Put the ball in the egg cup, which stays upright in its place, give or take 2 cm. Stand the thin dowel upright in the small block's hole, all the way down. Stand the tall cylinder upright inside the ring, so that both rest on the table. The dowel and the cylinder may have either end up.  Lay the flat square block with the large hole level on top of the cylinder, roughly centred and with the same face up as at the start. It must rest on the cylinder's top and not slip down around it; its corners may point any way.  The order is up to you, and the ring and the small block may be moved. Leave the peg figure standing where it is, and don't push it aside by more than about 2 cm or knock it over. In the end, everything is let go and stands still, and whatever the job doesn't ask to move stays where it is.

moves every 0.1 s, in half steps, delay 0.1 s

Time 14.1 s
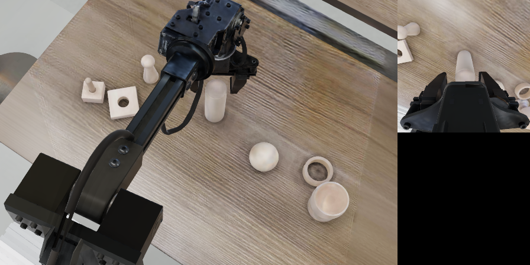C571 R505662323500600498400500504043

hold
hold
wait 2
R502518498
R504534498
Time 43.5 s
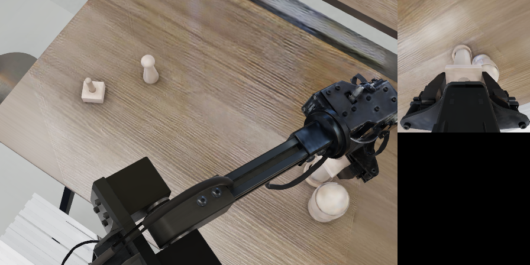C571 R542661297498600498450501587044

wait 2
R496512498
R492526496500500502490
R488522499500498504490
R486516505498496504490
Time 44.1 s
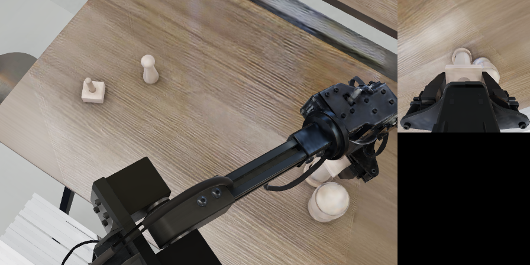C571 R542663297499600499449501586044

R492508508
R494506504
R496506500500500502514
R496504500500500502508
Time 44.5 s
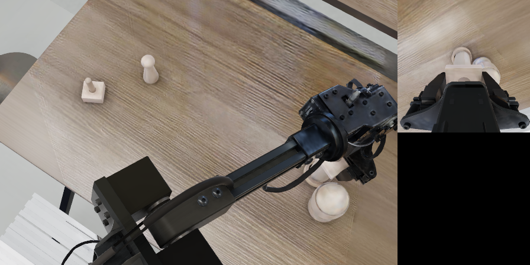C571 R542663297499600499449501586047

R496504500500500502507
R496504500
R496504500
R496504502
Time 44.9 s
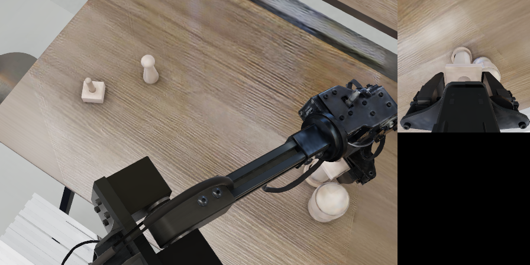C571 R542663297498600499449500586051

R500484502500500500500
R502462504502498496500
R504452496502502496500
R508446490
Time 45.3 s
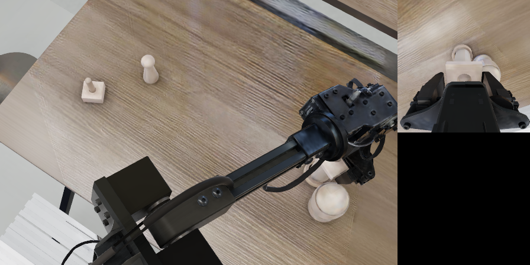C571 R541662297496600497449500586051

R506452492
R504458496502502498500
R502474498
R502484498
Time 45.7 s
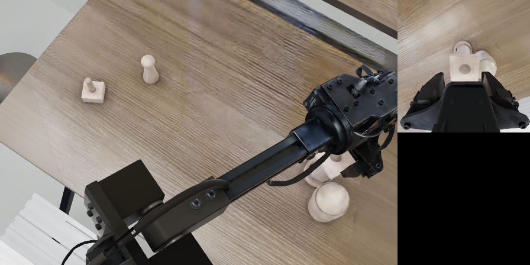C571 R541655297497600498449500586051

R500490498
R500490498
R500490498
R502490498
R502494498
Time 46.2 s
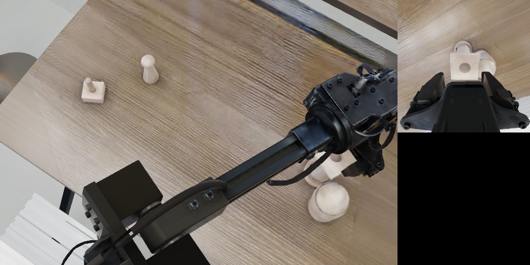C571 R541654297497600498449500586051

hold
hold
hold
hold
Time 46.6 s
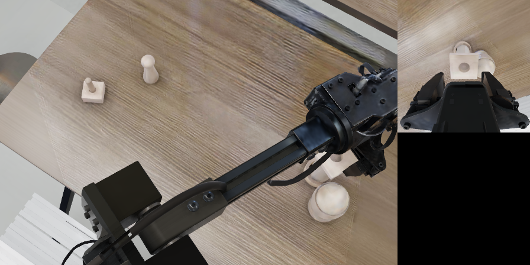C571 R541654297497600498449500586051

hold
hold
hold
hold
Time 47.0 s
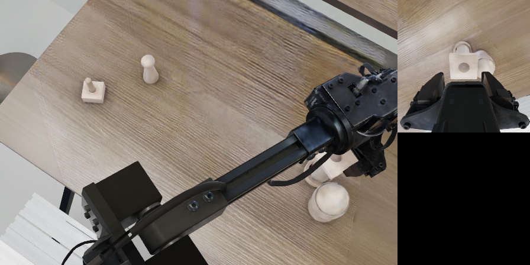C571 R541654297497600498449500586051

hold
hold
hold
hold
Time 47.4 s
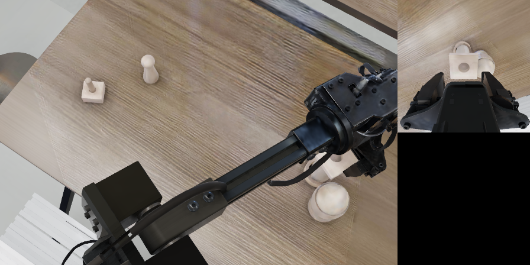C571 R541654297497600498449500586051

hold
hold
hold
hold
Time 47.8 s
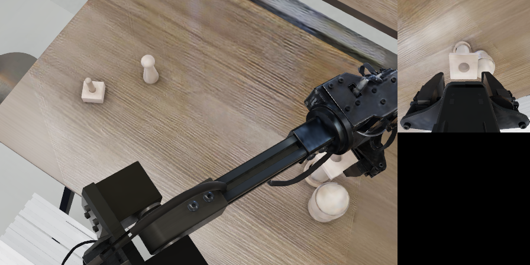C571 R541654297497600498449500586051

done
